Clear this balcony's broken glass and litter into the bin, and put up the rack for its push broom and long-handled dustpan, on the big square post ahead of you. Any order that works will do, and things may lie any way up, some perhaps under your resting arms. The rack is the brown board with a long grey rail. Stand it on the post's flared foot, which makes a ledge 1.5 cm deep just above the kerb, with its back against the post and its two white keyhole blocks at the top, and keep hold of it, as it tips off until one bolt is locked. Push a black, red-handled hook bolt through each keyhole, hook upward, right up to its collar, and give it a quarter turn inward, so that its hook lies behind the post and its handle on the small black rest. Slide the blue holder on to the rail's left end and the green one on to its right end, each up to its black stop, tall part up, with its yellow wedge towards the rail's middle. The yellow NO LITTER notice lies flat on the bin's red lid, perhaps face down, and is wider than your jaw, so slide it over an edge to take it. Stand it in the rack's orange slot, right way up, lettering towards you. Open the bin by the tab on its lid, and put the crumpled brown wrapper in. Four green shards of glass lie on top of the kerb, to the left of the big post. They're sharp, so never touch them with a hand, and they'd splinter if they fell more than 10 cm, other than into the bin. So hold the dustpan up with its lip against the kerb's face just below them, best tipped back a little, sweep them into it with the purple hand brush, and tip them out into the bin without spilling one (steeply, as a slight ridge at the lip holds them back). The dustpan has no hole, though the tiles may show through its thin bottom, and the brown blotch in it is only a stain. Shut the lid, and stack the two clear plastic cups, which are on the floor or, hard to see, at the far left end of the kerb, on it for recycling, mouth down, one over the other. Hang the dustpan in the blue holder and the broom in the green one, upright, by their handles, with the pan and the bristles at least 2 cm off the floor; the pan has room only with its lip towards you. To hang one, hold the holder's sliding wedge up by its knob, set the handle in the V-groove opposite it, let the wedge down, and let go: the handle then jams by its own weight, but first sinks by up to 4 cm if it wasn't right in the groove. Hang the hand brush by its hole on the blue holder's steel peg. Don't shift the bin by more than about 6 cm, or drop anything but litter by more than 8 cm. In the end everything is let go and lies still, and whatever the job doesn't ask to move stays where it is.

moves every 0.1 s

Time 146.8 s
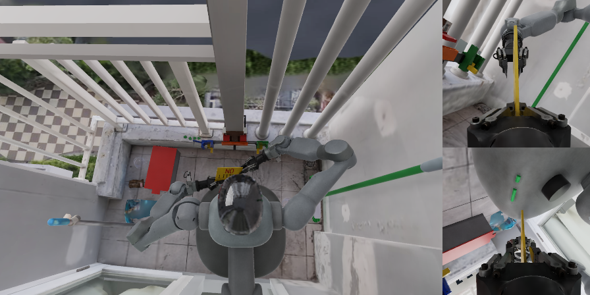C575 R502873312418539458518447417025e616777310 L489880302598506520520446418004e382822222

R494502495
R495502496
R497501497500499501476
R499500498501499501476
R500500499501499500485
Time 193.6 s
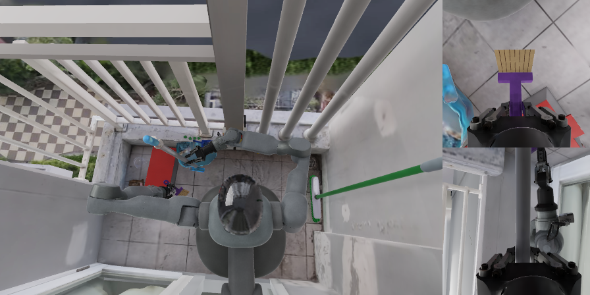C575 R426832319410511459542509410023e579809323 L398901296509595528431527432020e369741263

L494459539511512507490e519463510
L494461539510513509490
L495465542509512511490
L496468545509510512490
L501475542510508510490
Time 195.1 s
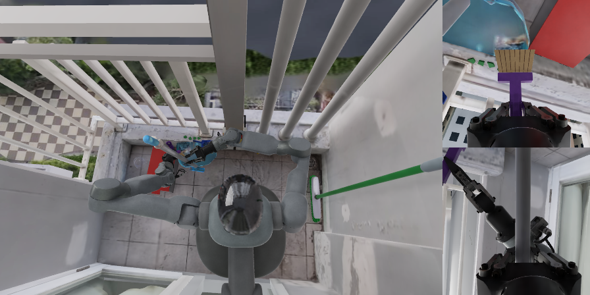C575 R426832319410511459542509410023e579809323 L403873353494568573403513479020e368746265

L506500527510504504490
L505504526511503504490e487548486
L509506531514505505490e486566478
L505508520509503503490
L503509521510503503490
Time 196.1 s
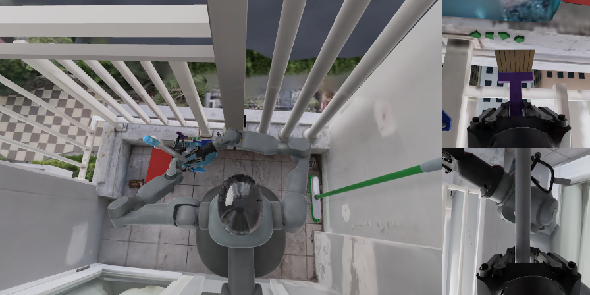C575 R426832319410511459542509410023e579809323 L413881376503534594400505501020e365799250

L499507511506501502490
L499504510505501502490
L503505510506502501490
L502506509505502501490e511526491
L500505508504501501490e511523490
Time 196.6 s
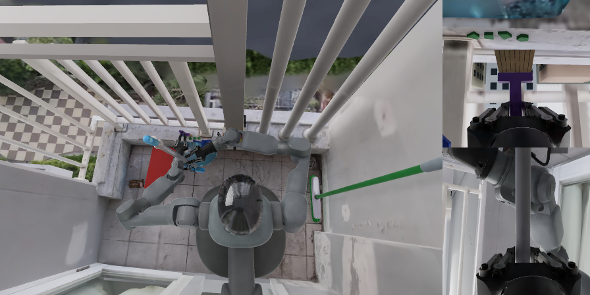C575 R426832319410511459542509410023e579809323 L415885381506525597400502505020e370811247

L498503508504500501490
L500503506504501501490
L501502507504501500490
L501503507503501500490
L501502505503501501490
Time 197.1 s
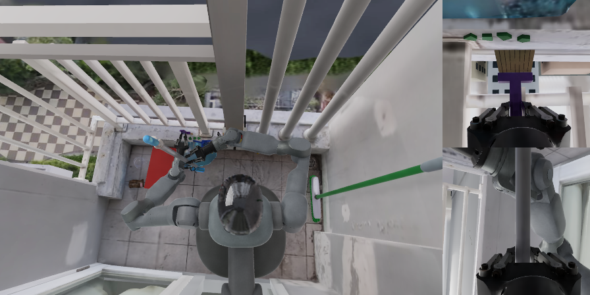C575 R426832319410511459542509410023e579809323 L415887383508520598400501508020e373818246

L500499503e506510494
L500499502e505507494
L498498501
L498498501
L499498501
L499498501
L499498501
L499498501
hold
L499504500
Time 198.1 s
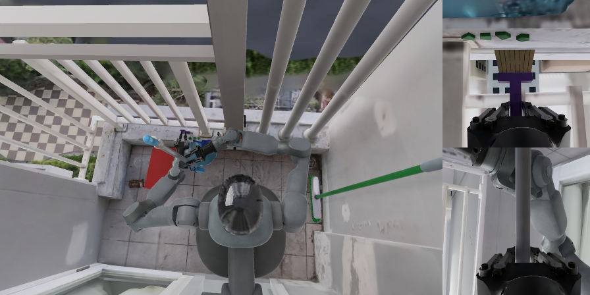C575 R426832319410511459542509410023e579809323 L415887384508518598400500508020e375820244

L499508500
L499510500500499499490
L500509500e509512493
L501508500e510513492
L499507499
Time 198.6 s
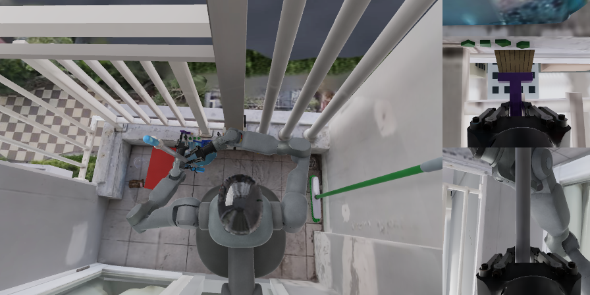C575 R426832319410511459542509410023e579809323 L415890384507518598400501507020e378824242

L499505499
L500505499
L501505500e508509493
L501505500e509510492
L500504499
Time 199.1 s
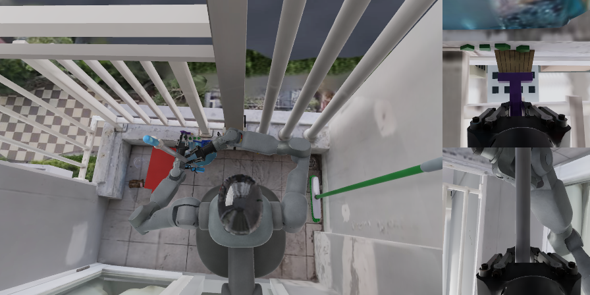C575 R426832319410511459542509410023e579809323 L415892384507518598400501507020e380827240

L500503499
L500503499
L500502499
L500502499
L501503499
L501503499
L501502499
L501502499
L501503499
L501503499
L501502499
L501503499
L501500497
L500498495
L500498486498500500490
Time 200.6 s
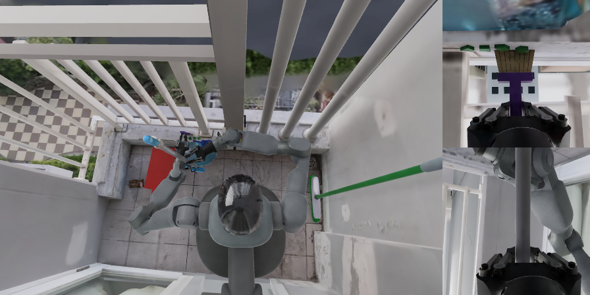C575 R426832319410511459542509410023e579809323 L414892382507519598400501507020e380826239

L500499480
L502500476498501500490e498492481
L501500476e500492479
L500495480499500499490
L502492483499500500490
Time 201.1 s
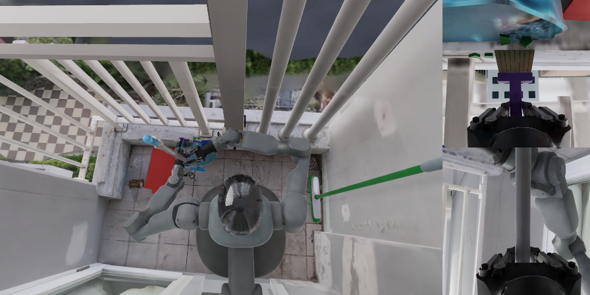C575 R426832319410511459542509410023e579809323 L413891371507522597400501507020e377821232

L506485496500502500490
L511482507500504499490e499496497
L519487517501508500490e503507503
L525495521502512499490
L526502523502513499490
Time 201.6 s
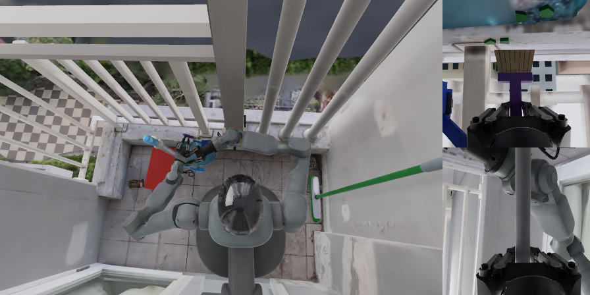C575 R426832319410511459542509410023e579809323 L423886377522520596402502522020e377821234

L524503524502512500490
L518508517501508500490
L509511510500505500490
L504516503
L501515502e512515498
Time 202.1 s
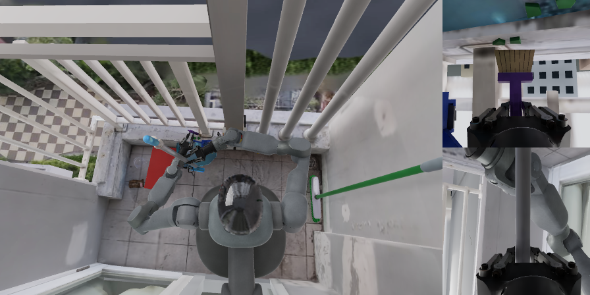C575 R426832319410511459542509410023e579809323 L429890383533518593406501533020e379826240

L501511492e508508490
L498504483
L499501479499500501490
L501499480
L502498480499500500490
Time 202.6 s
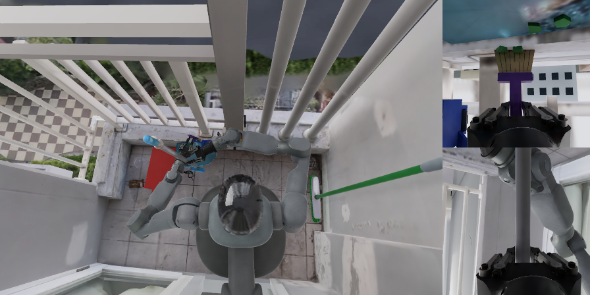C575 R426832319410511459542509410023e579809323 L428892375532520593405501532020e379825235

L501499480498500500490
L502497482e500493483
L501496485e503496483
L502498489
L502489497
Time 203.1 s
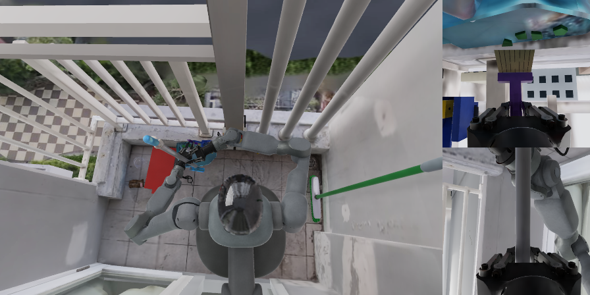C575 R426832319410511459542509410023e579809323 L428891368532521592405501532020e378821229

L502479503
L502483504
L503493501e501500496
L502501498e503502495
hold
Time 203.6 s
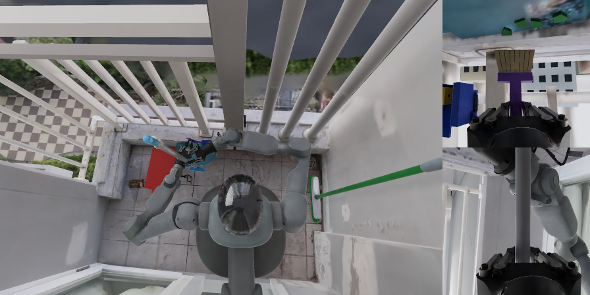C575 R426832319410511459542509410023e579809323 L428886369532521592405501532020e377819228

hold
L502501499
hold
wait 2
R501498493
R503496485
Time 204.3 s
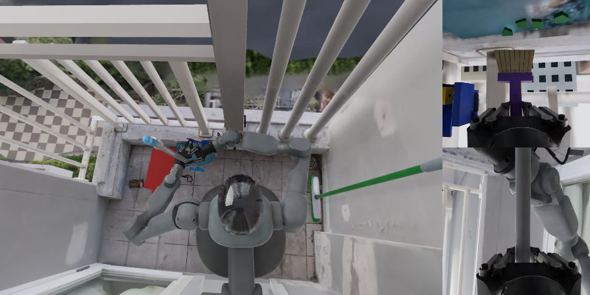C575 R426832318409510459542509410023e580809323 L429886369532521592405501533020e378819228

R506495480
R508496481
R519499481500496500490
R530501481500492500490
R531503485500493500490
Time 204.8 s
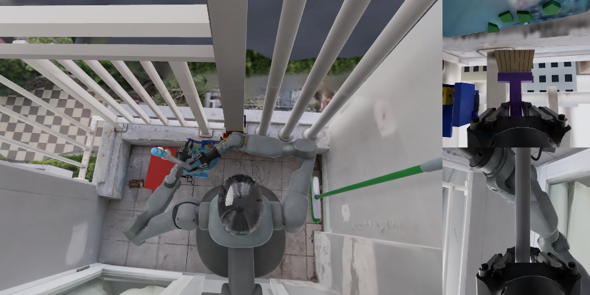C575 R434830308413510453548509413023e586809321 L429886369532521592405501533020e378819228

R525502488500494500490
R520502487500494499490
R515502489500496499490
R512502491499497500490e507504495
R511502492499497500490e505505496
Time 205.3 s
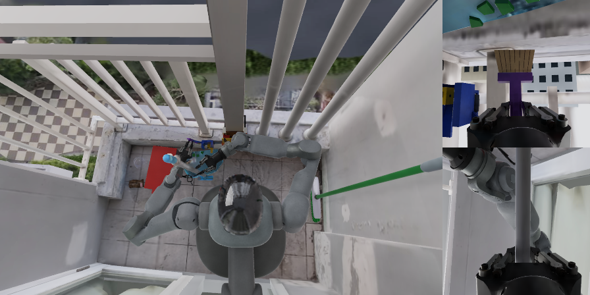C575 R442831302417511445555509417023e591808320 L429886369532521592405501533020e378819228

R508501494500498500490
R507500496500498500490
R507500495
R506500496500498500490
R507501495
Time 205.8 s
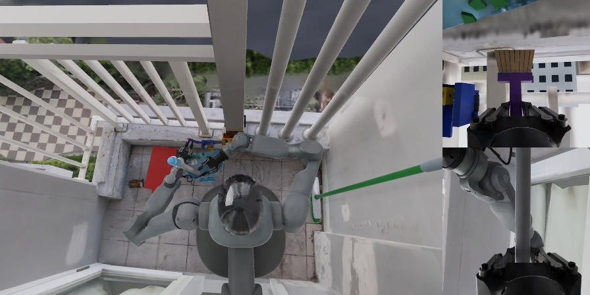C575 R445831300419510443558509419023e592808319 L429886369532521592405501533020e378819228

R505501496500498500490
R503501498
hold
hold
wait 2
L497500485496496501490
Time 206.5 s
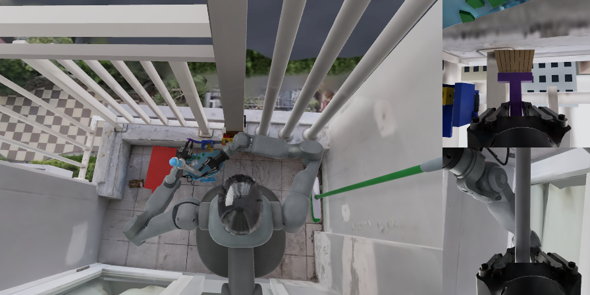C575 R446832299420510442559509420023e592808319 L428887368530522593405501531020e377818227

L495499471492491502490
L501496473494493502490
L508493479495495501490
L506496481494495500490
L509496482495496500490
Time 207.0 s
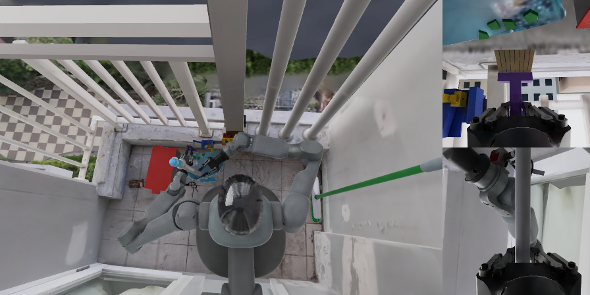C575 R446832299420510442559509420023e592808319 L428887355518535592402501519020e376810220

L507497486496496500490
L506497492498497500490
L506496496498497500490
L507496497498496500490
L509495498498496500490
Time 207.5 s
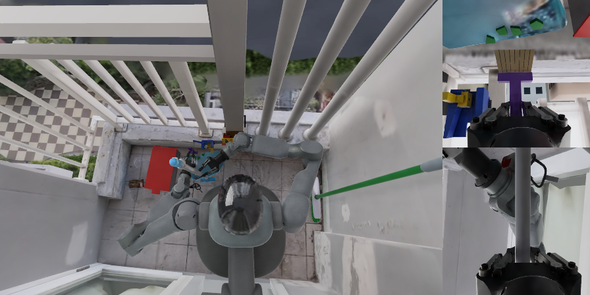C575 R446832299420510442559509420023e592808319 L430887351511540591401501512020e377810218

L509495498498496500490
L509494499499496500490
L509495498499496500490
L507495499499497500490
L505496501
